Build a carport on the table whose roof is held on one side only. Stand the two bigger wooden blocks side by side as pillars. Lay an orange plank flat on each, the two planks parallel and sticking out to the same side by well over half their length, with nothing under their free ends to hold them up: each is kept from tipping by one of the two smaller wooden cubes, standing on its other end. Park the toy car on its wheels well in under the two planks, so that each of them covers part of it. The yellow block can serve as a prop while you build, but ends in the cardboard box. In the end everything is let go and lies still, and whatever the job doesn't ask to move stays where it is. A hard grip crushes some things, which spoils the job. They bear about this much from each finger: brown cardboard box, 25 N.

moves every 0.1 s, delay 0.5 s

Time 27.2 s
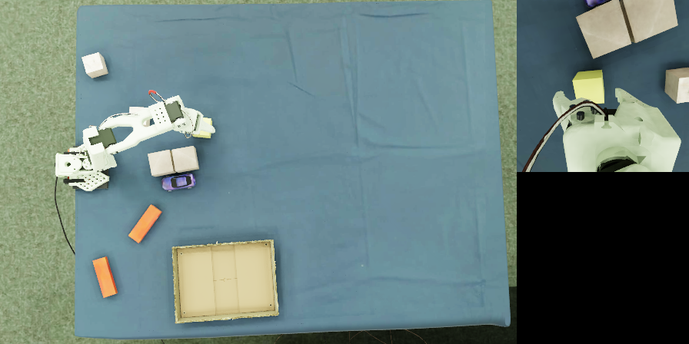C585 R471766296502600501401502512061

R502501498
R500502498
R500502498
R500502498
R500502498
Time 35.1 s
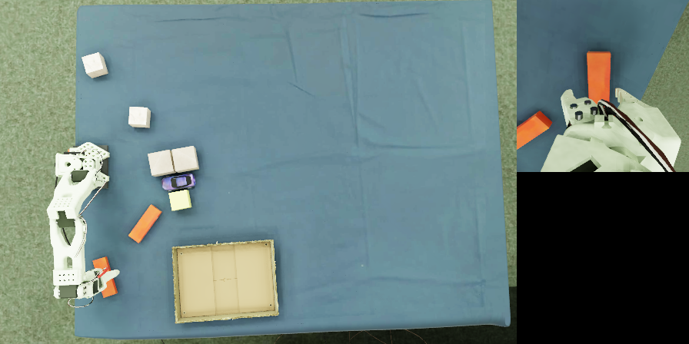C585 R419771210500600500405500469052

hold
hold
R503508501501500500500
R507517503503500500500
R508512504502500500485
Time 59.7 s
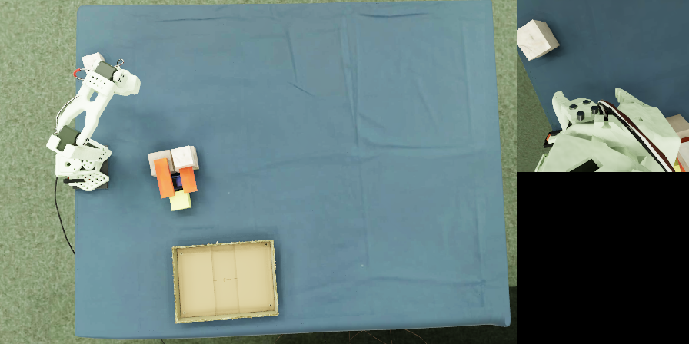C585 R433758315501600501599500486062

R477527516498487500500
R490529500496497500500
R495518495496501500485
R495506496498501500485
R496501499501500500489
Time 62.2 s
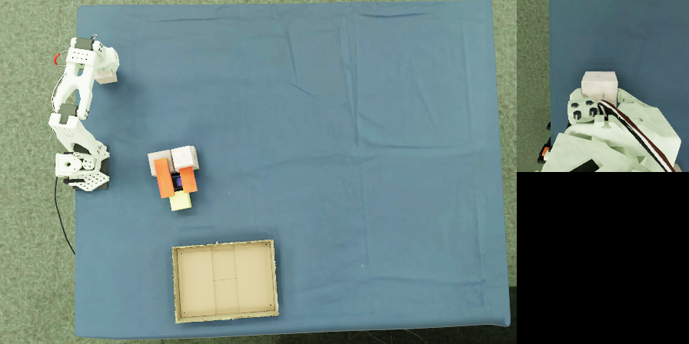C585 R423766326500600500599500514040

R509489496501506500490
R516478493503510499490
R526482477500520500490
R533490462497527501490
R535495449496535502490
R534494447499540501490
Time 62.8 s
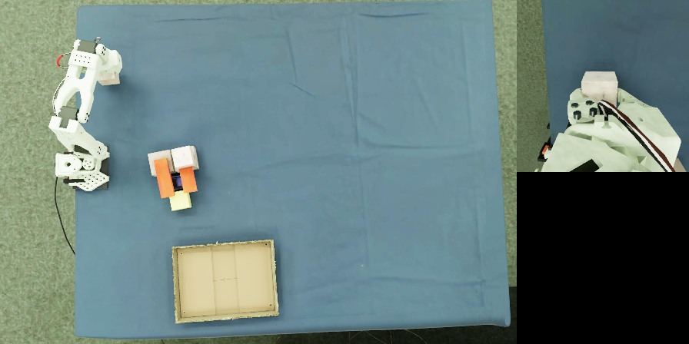C585 R424764324500600499599500510040

R530494444500545500490
R525493442500547501490
R520494444500546500490
R517496446501545498490
R514500458500535498490
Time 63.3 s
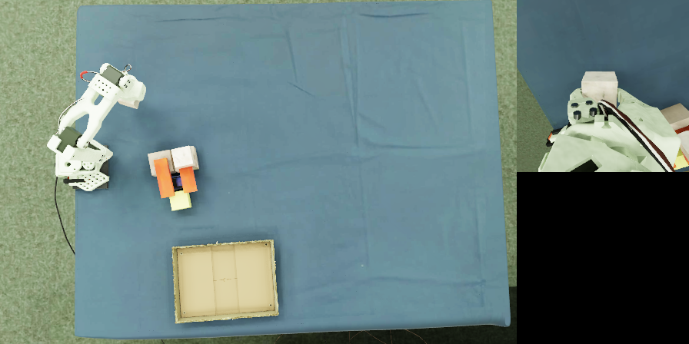C585 R441758305499600499591500458040

R513503469500525499490
R507507484500513500490
R501510494500505501490
R499507499
R500503499
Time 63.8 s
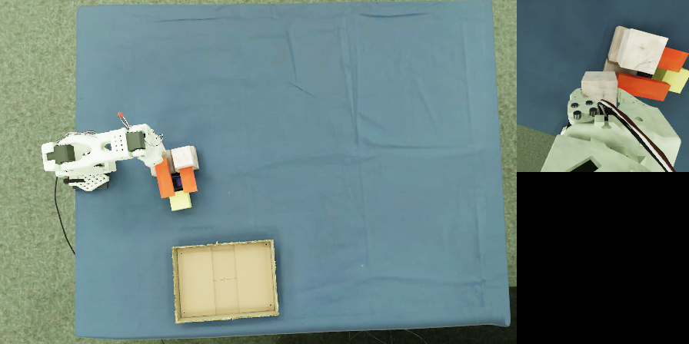C585 R451755277501600500532500405040

R500502499
R499502500
R499502500
R500502500
R499502500
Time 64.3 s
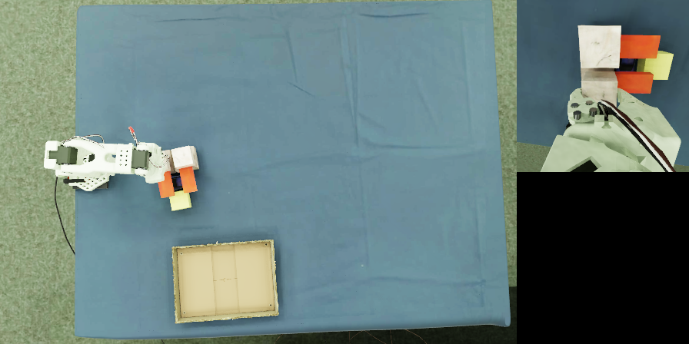C585 R453757273501600500522500402040

R499502500
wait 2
R500501499500500500514
R500501499500499500513
R501498497500499500511
R503492496500498498500
R504483497499501492500
R503475498499504488500
R506472493499517483500
R508475488500528481500
R508486483502537489506
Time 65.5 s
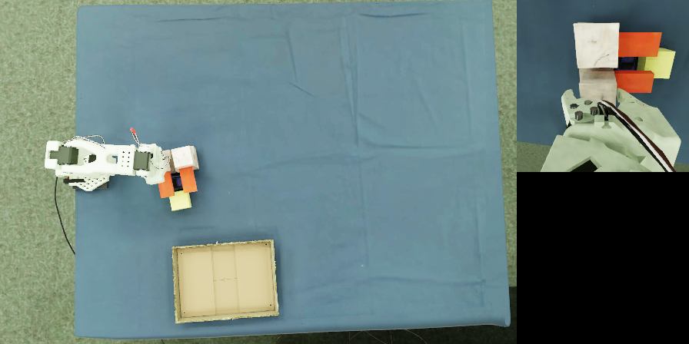C585 R453758272499600500519500402051

R508497481505542499506
R509503479506543503509
R510504478505543502506
R509504478504540502505
R508504479503537502500
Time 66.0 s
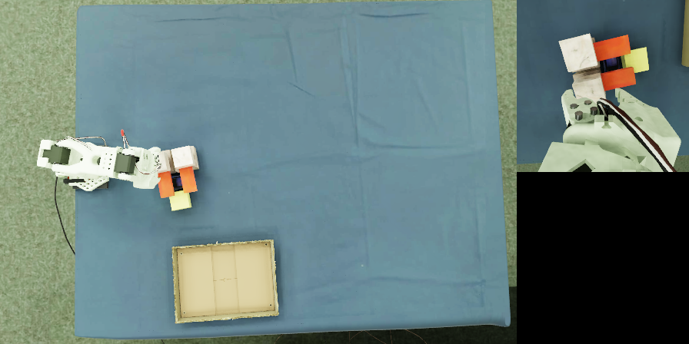C585 R455749267519598496483499401053

R506503484502528501500
R504504489501519501500
R503500494500509499500
R503497497
R503496499
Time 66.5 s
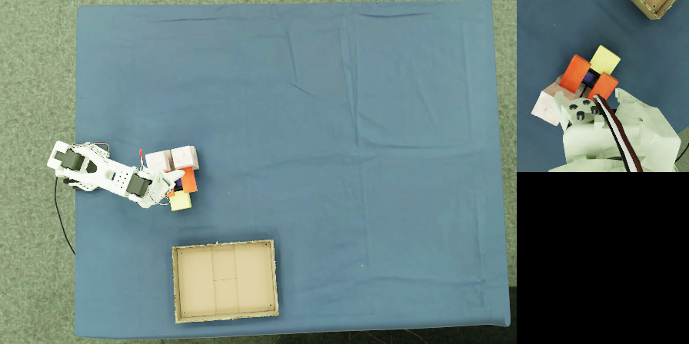C585 R459753256506600497419504442062

R503496499
R502496499
R503496499
R502497499
R501498499
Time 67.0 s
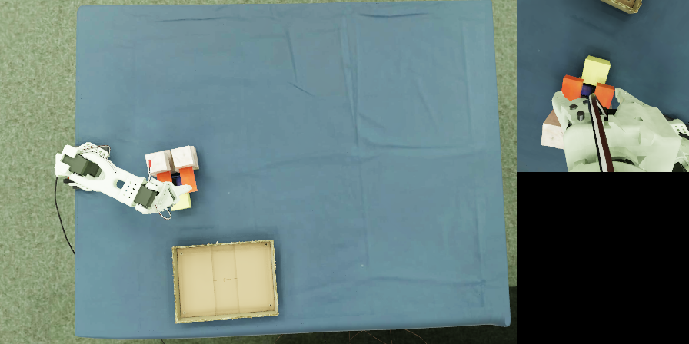C585 R459755254503600499410502456062

hold
hold
hold
hold
R501505494501509501500
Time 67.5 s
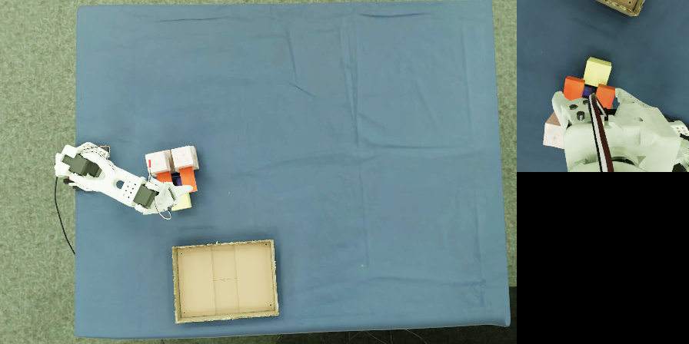C585 R460754254505600498410503456062

R503511488502519502500
R500530491503520504500
R496545496503516506500
R493543505504506507500
R497532510502498504500
R504515507500497501485
R508504503500499500485
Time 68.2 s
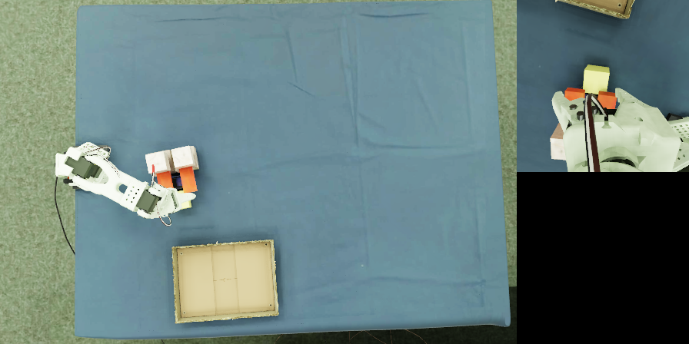C585 R462759250506600497403505475062

R507500501499500499490
R502500501
R500501502
R500501502
R499501502
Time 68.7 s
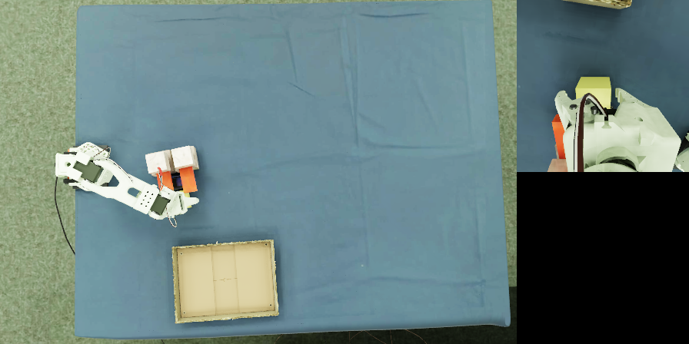C585 R462772251501600499402501481051

R499501502
R500501502
hold
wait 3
R500500500500500500478
R500500500500500500478
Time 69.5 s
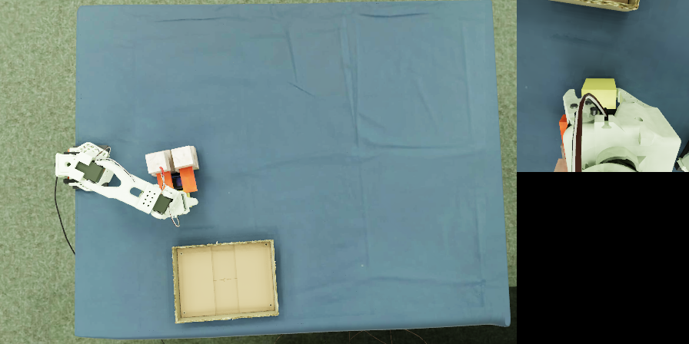C585 R462772251502600499402501480049

R499501500500500500484
R499501500500500500494
R500500499500500500494
R500500499500500500494
R499499494500500501504
R498499489501499502500
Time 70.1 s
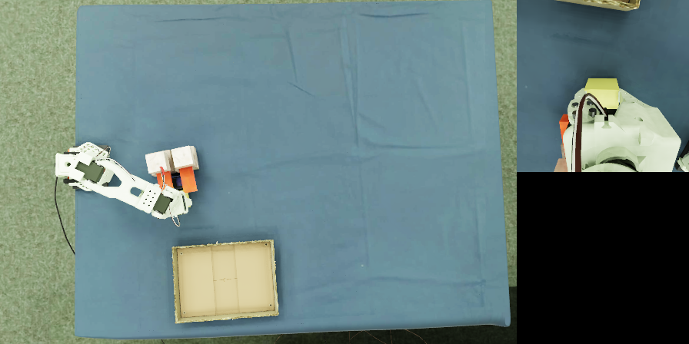C585 R463772251502600499402502480033

R500499485
R501500485
R503490487499500499500
R503480490499501498500
R505480490498501497500
R506485489498501497500
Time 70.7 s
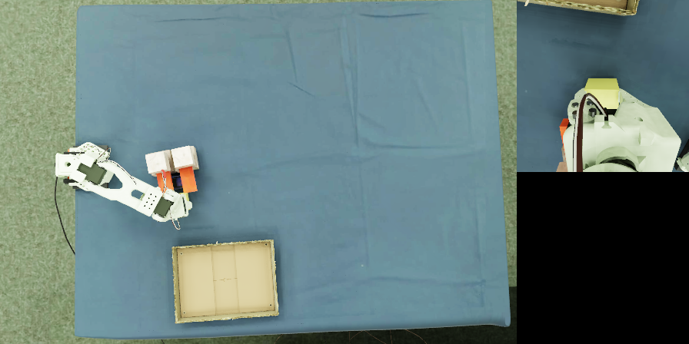C585 R463771248500600500402500481033

R503492493
R501498497
hold
hold
R499499499
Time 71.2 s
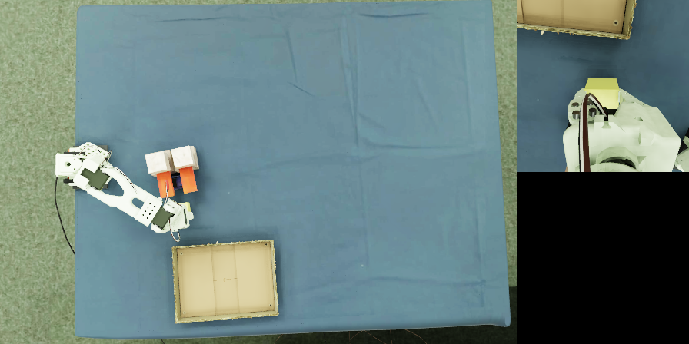C585 R465765243503600498401503484033

R499499499
hold
hold
hold
R501490495500501499500
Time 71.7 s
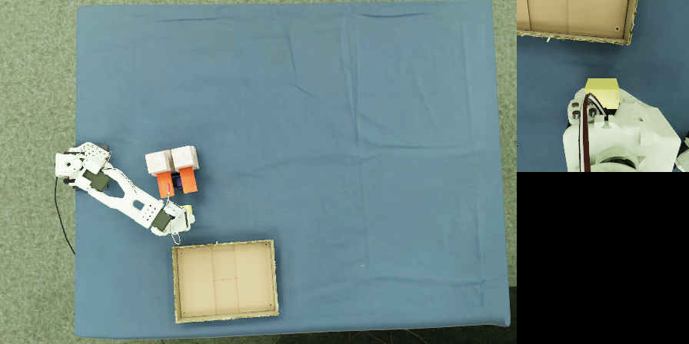C585 R465765242503600498401503484033

R503481490499502499500
R511478474494504491500
R516479461488506485500
R519485448483508479500
R522491440478509476500
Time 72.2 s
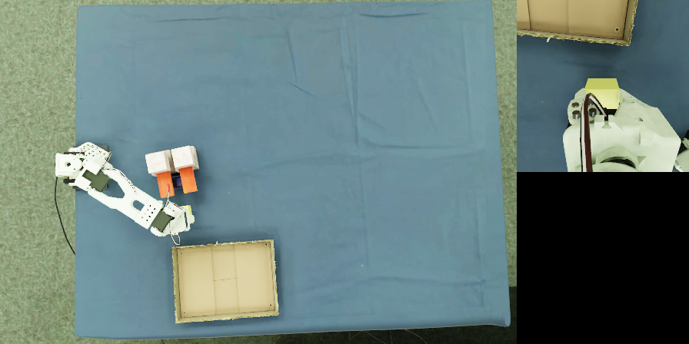C585 R465763242503600498401503484033

R514517458488506488500
R506540481499502500500
R505531496502500502500
R506513502501498501500
R506506504
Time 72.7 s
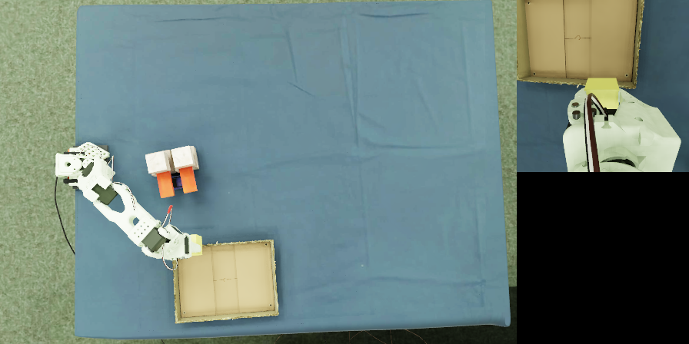C585 R472754220528592473404527492033

R503510504501499500500
R502507504
R503501503
R502500502
R502500502
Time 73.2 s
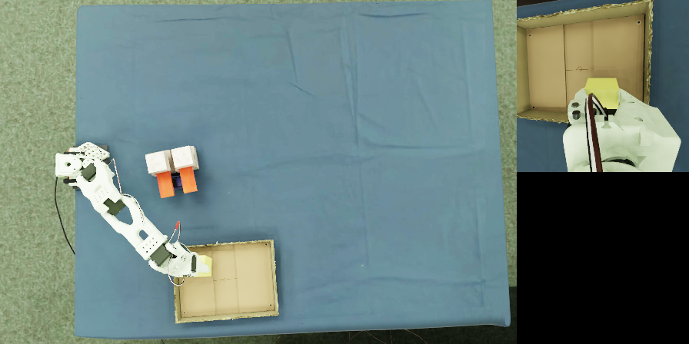C585 R475765214528591471404528494033

R502500502
R502500502
R502500502
hold
hold
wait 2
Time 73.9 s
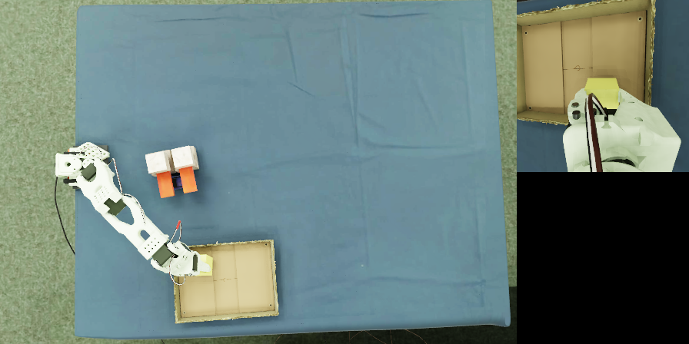C585 R475767215528592472404527493033

R499500500500500500519
R499501499500500500519
R496500497500501500515
R493498496
R493487498499501500500
R495476501
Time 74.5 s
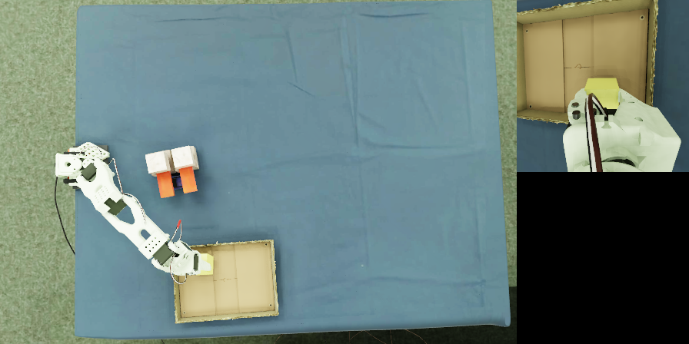C585 R475767215528592472404527493037

R489476508501500501500
R484479512502500502500
R484485512502500503500
R487487509501500501500
R492493504
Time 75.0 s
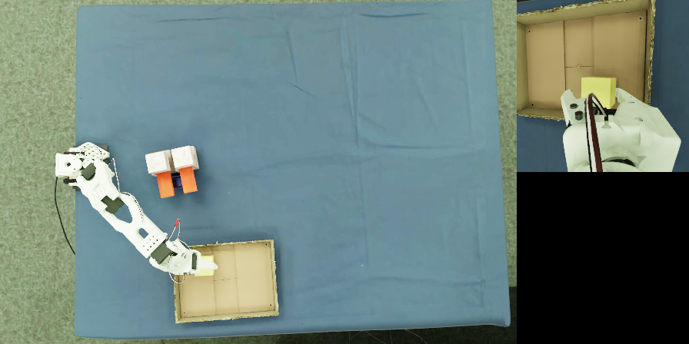C585 R474763216527592473404526493052

R496499501
R497502500
R497502499
R497502499
R497501499
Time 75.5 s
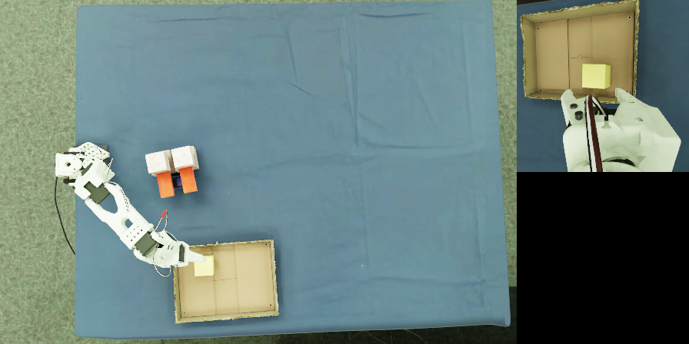C585 R469754221528592472404528493052

R498501499
hold
hold
hold
hold
hold
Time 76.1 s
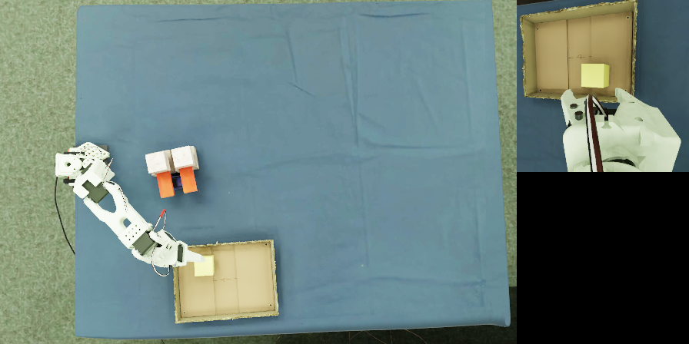C585 R469754221528592472404527493052

hold
hold
hold
hold
hold
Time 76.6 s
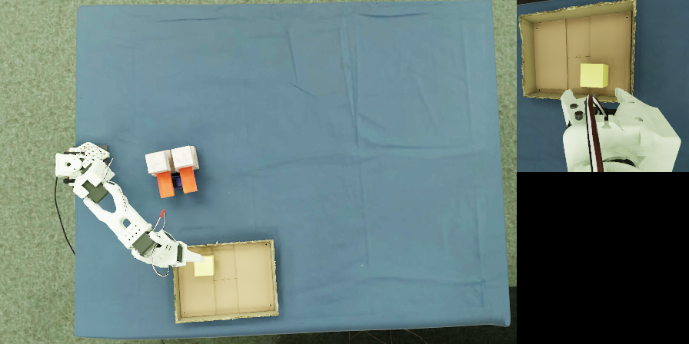C585 R468754221527592472404527493052

hold
hold
hold
hold
hold
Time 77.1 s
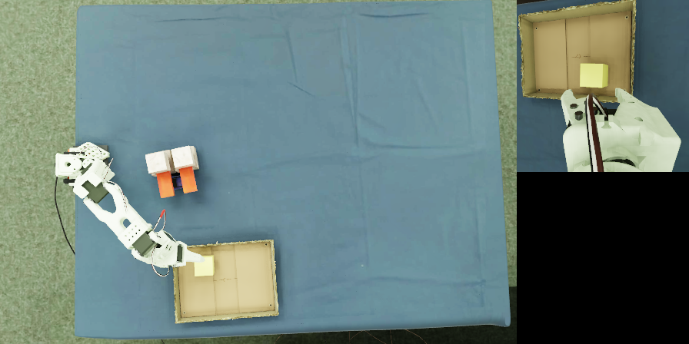C585 R468754221527592472404526493052

done
